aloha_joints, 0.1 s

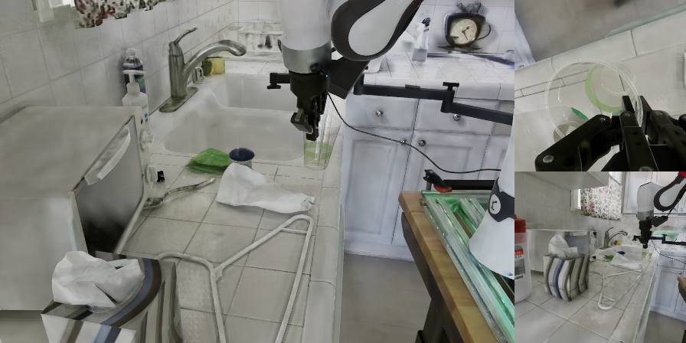R joints -14 -11 -9 -151 -28 135 27, 356 -208 327, -14 -28 -95, 47 83 -31, 11. Camera 453 636 673, 2 -89 -46, -100 -2 0
[-0.239, -0.196, -0.158, -2.634, -0.482, 2.360, 0.465, 0.13]

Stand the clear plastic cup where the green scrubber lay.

[-0.248, -0.106, -0.158, -2.643, -0.512, 2.443, 0.519, 0.12]
